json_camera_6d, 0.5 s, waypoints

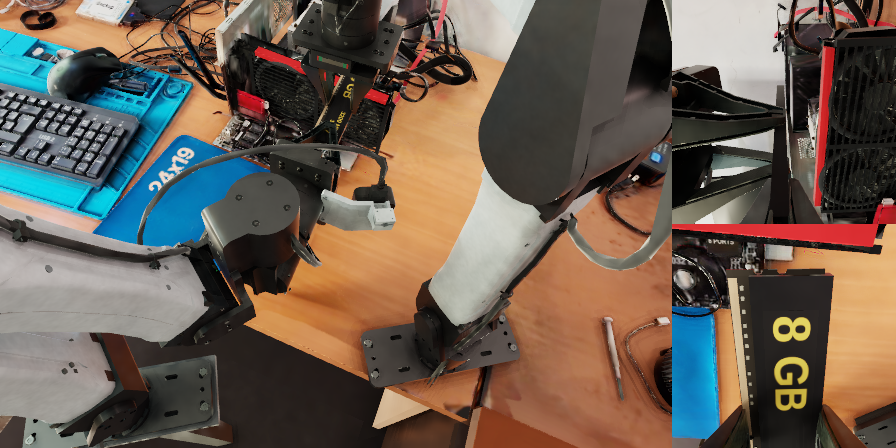R 7 -151 505, -6 51 86, 94 31 -11, 33. L -10 -104 488, 32 -81 50, -9 50 86, 7. Camera 564, 7 -49 -87
{"right": {"position": [0.007, -0.151, 0.505], "rotation": [0.327, -0.804, 0.497, 0.943, 0.313, -0.114], "gripper": 0.033}, "left": {"position": [-0.010, -0.104, 0.488], "rotation": [0.942, 0.324, -0.087, -0.090, 0.495, 0.864], "gripper": 0.007}}

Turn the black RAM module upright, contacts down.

{"right": {"position": [0.009, -0.152, 0.503], "rotation": [0.329, -0.806, 0.492, 0.942, 0.317, -0.110], "gripper": 0.018}, "left": {"position": [-0.011, -0.103, 0.487], "rotation": [0.941, 0.327, -0.082, -0.097, 0.494, 0.864], "gripper": 0.000}}
